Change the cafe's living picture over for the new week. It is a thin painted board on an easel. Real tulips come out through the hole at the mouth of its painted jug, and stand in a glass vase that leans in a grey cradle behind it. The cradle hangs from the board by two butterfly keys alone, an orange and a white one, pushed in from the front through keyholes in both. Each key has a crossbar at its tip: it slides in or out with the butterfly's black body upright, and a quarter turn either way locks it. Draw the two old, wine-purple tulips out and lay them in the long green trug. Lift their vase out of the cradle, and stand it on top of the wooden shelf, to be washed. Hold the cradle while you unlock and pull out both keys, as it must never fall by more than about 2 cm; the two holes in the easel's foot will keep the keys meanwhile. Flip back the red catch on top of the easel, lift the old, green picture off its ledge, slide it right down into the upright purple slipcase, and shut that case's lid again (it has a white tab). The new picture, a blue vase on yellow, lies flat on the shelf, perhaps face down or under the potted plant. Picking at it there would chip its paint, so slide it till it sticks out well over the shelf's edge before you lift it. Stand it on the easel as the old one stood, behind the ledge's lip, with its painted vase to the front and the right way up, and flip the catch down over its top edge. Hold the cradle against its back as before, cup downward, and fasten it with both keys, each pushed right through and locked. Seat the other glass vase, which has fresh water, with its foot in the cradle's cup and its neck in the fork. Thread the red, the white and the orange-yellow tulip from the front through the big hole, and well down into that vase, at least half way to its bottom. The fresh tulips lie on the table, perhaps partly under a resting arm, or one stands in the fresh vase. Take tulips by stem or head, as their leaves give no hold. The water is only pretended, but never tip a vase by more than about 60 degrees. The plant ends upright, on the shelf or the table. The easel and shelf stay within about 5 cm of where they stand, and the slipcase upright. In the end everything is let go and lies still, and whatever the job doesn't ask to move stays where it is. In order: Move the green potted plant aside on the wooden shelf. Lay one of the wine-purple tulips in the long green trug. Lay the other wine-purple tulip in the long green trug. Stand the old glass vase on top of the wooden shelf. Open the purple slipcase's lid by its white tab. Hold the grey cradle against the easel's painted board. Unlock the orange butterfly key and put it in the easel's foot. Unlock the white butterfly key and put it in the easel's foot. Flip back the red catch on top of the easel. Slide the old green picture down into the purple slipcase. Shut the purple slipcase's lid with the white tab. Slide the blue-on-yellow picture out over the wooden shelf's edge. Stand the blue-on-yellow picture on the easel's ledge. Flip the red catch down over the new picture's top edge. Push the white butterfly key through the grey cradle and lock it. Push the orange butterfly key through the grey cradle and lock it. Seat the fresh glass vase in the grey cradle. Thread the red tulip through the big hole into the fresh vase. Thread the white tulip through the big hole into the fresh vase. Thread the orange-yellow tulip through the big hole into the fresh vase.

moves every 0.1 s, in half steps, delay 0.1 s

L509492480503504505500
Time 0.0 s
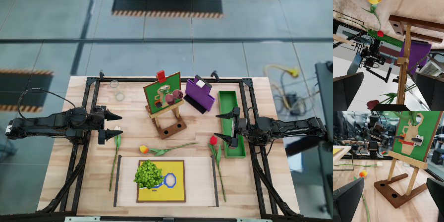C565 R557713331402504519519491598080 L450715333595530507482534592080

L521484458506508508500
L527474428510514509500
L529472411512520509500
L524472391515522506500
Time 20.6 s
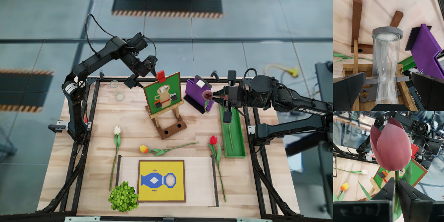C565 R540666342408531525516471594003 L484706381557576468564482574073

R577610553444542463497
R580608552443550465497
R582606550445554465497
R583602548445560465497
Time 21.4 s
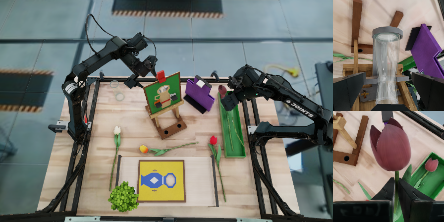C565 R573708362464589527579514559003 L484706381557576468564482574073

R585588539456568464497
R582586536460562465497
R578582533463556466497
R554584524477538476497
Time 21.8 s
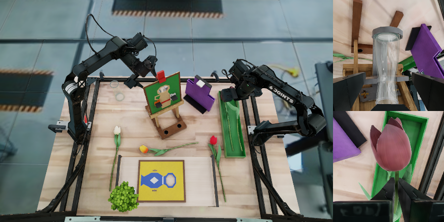C565 R590726370497600507599502515003 L484706381557576468564482574073

R529588516489520487497
R508590508497508495497
R497586505
R495570503
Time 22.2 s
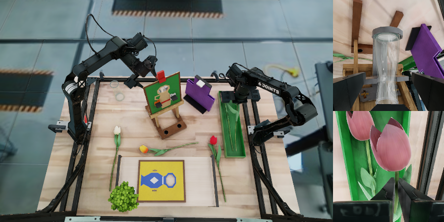C565 R595744372507600498600493501003 L484706381557576468564482574073

R497554503
R498526506
R499508504
R497498505
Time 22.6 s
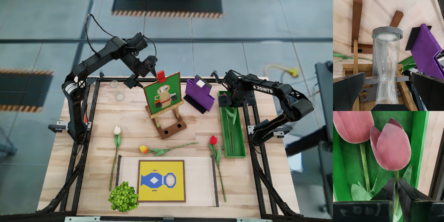C565 R595753371507600498600493500003 L484706381557576468564482574073

R497498503
R499498504
R499498504
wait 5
R500500500500500500514 L512518493
R500500500500498500513 L524536488
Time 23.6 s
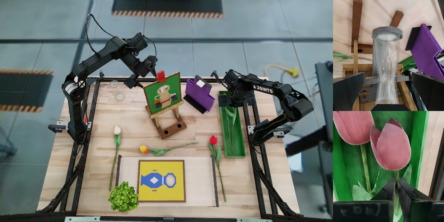C565 R595753372507600499600493500004 L484706381557576468564482574073

R501474498500500500510 L531546483
R501448498 L533544484500498500500
R502416499 L531540485
R505400497 L528536487
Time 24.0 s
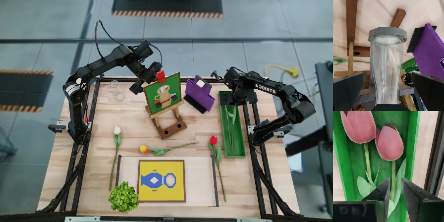C565 R595746372507600499600493501014 L490714377557576469564482575073

R498416508511498499485 L514518493
R493440521524496496485 L505506495
R469456533551486493494 L500500500500500500460
R454460536569482489500 L500500500501500498460
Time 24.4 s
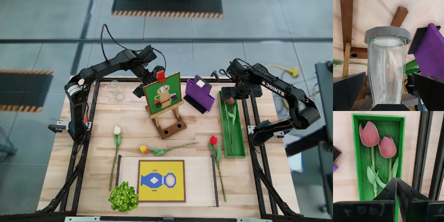C565 R593731375509599511600491503000 L493718376557576469564482575066

R433456518578476493500 L499500502500500500470
R424450497577470499500 L499498502500500500479
R411450475574464511500 L499500502500500500479
R404452463570460518500 L500502500500500500479
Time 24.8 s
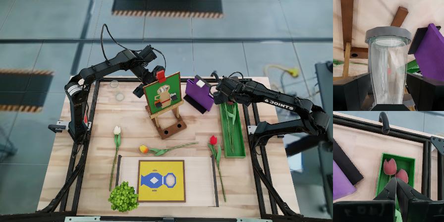C565 R580721376504579561598484515000 L493718376557576469564483575052

R394462456559460526500
R388470453550458531500
R397482467534466529500
R411490485525472525500
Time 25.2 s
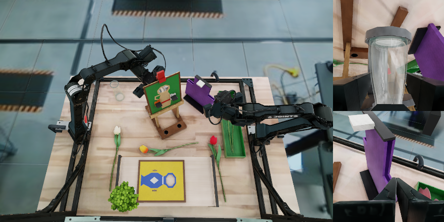C565 R558714368470547583592492538000 L493718376557576469564483575052

R427490512519480522500
R435488527520482520500
R457492545515488512500
R476496554511492507500
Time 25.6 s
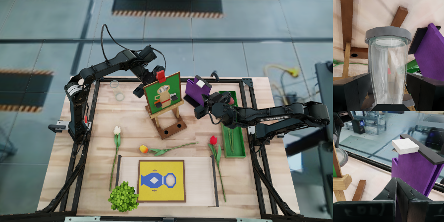C565 R544712371453530583587499550000 L493718376557576469564483575052

R490498553505498503500
R497504545
R498504524
R500502508
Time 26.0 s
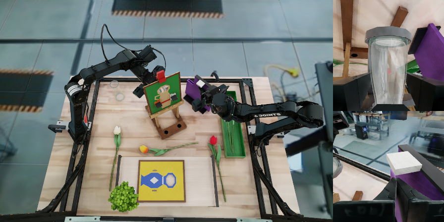C565 R542712380451526583586499551000 L493718376557576469564483575052

hold
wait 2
L498484499491500494490
L498468499480500489490
L492458508467502483490
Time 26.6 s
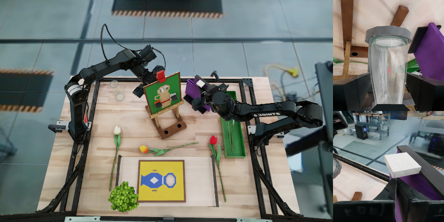C565 R542712381450526583586499552000 L493717376559574466564484575052

L487454517460502479490
L482464522467502483490
L477472523478502488490
L470482519489498493490
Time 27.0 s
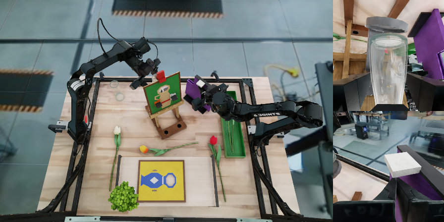C565 R542713381450526583586499552000 L490709380567556451562495578052

L462488519495494497490
L459488506495482497490
L459488489493472494490
L462490480492462492490
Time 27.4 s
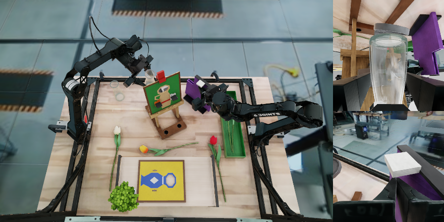C565 R542713381450526583586499552000 L483707382572552454556496583052

L462488478492458490490
L458488472492456490490
L455486468492454490490
L452486453490452491490
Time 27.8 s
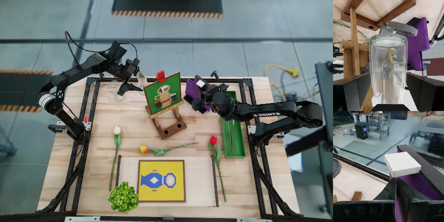C565 R542713381450526583586499552000 L475704377585546476528498596052

L452484440490452491490
L456486414492462492490
L461488395493470494490
L479488381497484497490
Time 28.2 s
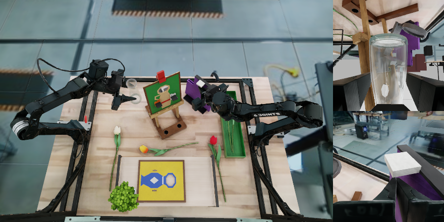C565 R542713381450526583586499552000 L466701363591542500500502600052

L495488377499496498490
L519488379499506498490
L537488381499512498490
L559488385498518499490
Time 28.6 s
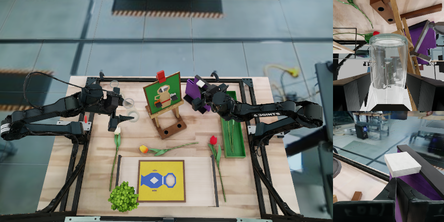C565 R542713381450526583586499552000 L467700339591542501498502600052

L571488386498522499490
L581490387499522498490
L587490388499522498490
L593490396499518498490
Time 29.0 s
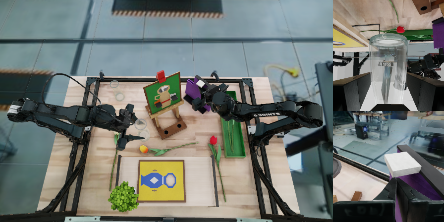C565 R542713381450526583586499552000 L481699316590542487513502599052

L595490396499516498490
L596494399498514499490
L598492399499514498490
L598492401501514498490
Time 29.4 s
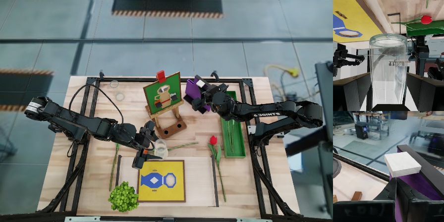C565 R542713381450526583586499552000 L501699295588542477524502597052

L598494401500516500490
L598492401500516500490
L596490401501516498490
L590494408501514498490
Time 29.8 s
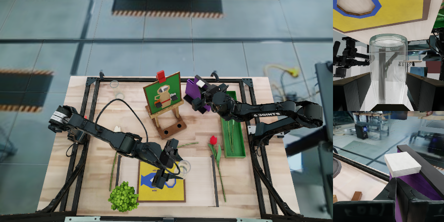C565 R542713381450526583586499552000 L521699276585543468534502594052

L583492412499514498490
L569500431498510499490
L558506445500508500490
L544524466
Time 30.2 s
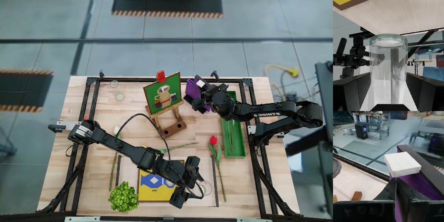C565 R542713381450526583586499552000 L537700259582542461542502591052

L533540477
L518540488
L507528496
L501512498
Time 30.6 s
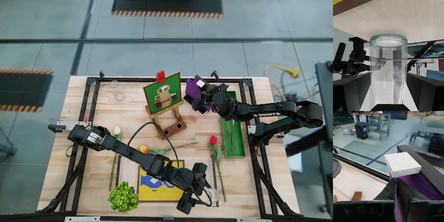C565 R542713381450526583586499552000 L542707255581543460543502590052

L500504500
hold
L499504502
L500504500
L500506500
hold
R501480502 L500502500500500500523
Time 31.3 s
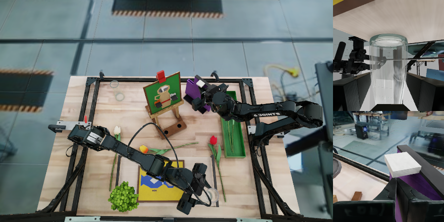C565 R542713381450526583586499552000 L543707255582541460543502590052

R505456505 L500502500500500500523
R508446508 L481498510500500500519
R512446509 L464482518
R520454520 L449470522
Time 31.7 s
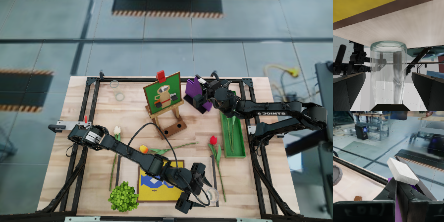C565 R543705382450526583586499552000 L540709257581543460543502590074

R528464528 L442464526
R530480528 L451474522
R526490525502498499500 L465480516
R515498514 L484486506
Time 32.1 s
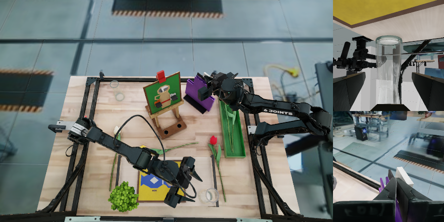C565 R548699387450526583586499552000 L530703261581542460543502590074

R505500505 L495494503
L500492500
L500496500
L500496500
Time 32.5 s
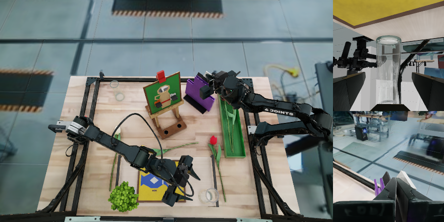C565 R549698388450526583585498552000 L529702262582542460543502590074

L500496500
L500496500
hold
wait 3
R507486479 L487476488498500499460
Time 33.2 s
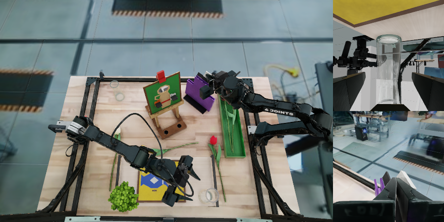C565 R549698388450526583585498552000 L529702262582542460543502590074

R513474458498500499500 L471456478495500497460
R516464446 L448426470489498493466
R516464446 L432404468484496490486
R509472459501500498500 L419396494480494491495
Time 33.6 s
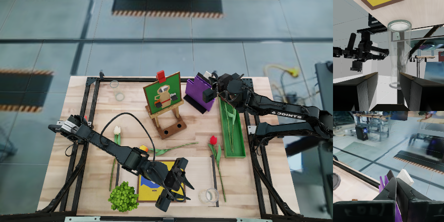C565 R551693380450527582585498552000 L522691257583537459543504590031

R499484473502498494500 L415398517477492492500
R481494485504494485526 L418416553475488493500
R466498489506492479526 L418430576473486493500
R435504481515486458519 L423454600472484495500
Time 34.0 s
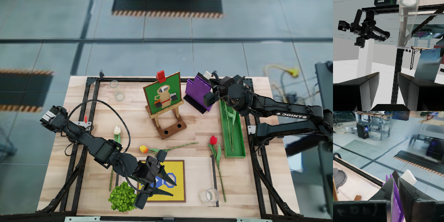C565 R550690375450528582583492554014 L505671262588524460537516591029

R413508469521480443500 L428472611472484495500
R402506456530476431500 L436500620472482497500
R402506448535476428500 L439516623472480497500
R404504438541480428500 L444538620473480499500
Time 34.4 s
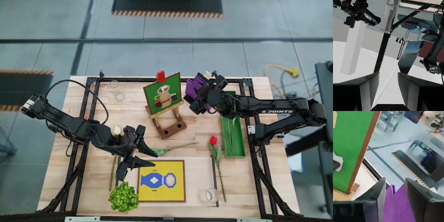C565 R532691368451535580564452561024 L491665285594514468526533591029

R408502433545482429500 L449550619474480497500
R405506430549486432500 L454564614472478497500
R403512429551488433500 L457572611471476499500
R408526439546492442500 L464580608471474499500
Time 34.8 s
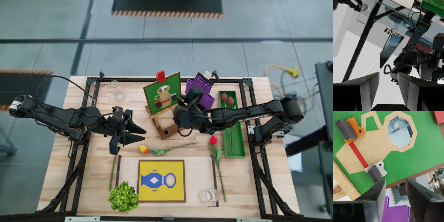C565 R513693354456531584522413544024 L481675309598507482513549586029

R416536451540496450500 L469584605471474499500
R438536469527500466500 L472586606469472498500
R456528480518500478500 L476586607468470498500
R479516493509500490500 L487582614464466497500
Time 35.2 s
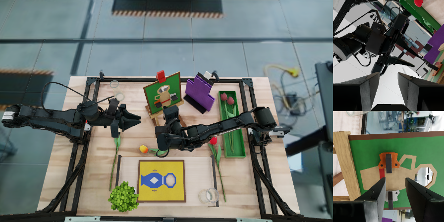C565 R498700345462522590492403521024 L474692331600504501497566575029

R493506496 L496574619460464496500
L512558613462466496500
L527546604464470497500
L527530577474478497500
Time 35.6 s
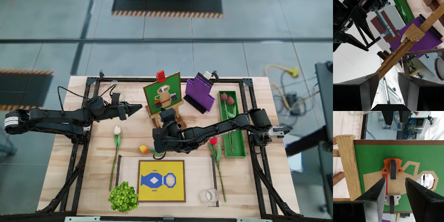C565 R496702344462521590489402518024 L474705354597505524483584552029

L523518554482486497500
L512508524490494499500
L504504509
hold
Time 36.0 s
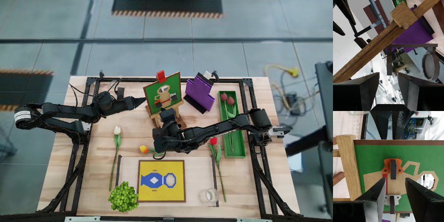C565 R496702344462521590489402518024 L477709363594507532480589541029

hold
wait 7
L514500508
L529498514
L539498518
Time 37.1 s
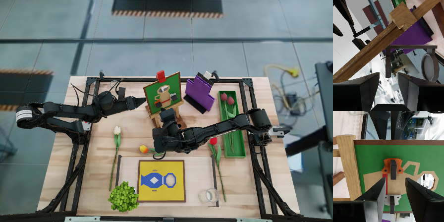C565 R496702344462521590489402518024 L479709364594507533479589540029

L539500516
L534498513
L529500509
L517502506
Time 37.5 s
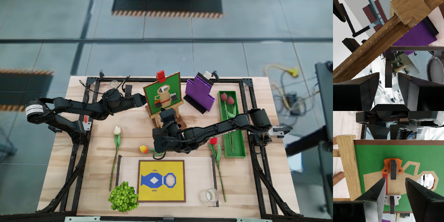C565 R496702344462521590489402518024 L486709367594507532479589540029

L505498503
L499498502502498501472
L500500500502498501472
L501500498500500500484
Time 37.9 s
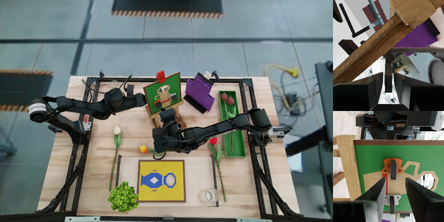C565 R496702344462521590489402518024 L488709367594507533479589540013

L499500502500500500491
L501498502500500500491
L501500498500500500491
hold
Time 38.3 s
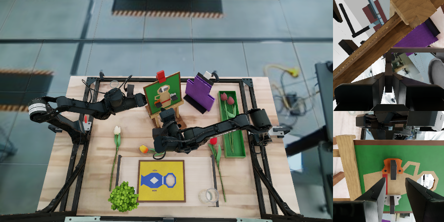C565 R496702344462521590489402518024 L488709368594507533479589541010

hold
hold
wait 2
R491504520
R482508539
